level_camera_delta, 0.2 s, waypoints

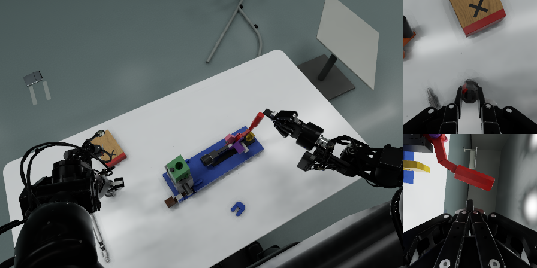R 204 707 424, -78 9 62, -11 -99 1, 0. L -279 789 206, -4 99 16, 97 0 22, 25. Camera 847, 0 89 45, 100 0 0

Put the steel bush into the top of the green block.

R500500500 L500487499500500500475
